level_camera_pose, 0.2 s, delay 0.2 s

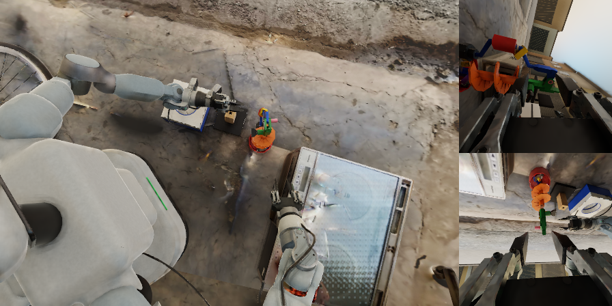R 169 836 -5, 0 71 70, -100 0 0, 39. L 45 1014 299, 98 -6 -21, 0 -96 27, 43. Camera 1253, 0 99 11, 100 0 0
R542709249500571570400500500039 L511753325598494479500404527043

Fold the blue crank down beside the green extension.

R542709249500571570400500500040 L510753323597494479500404527044
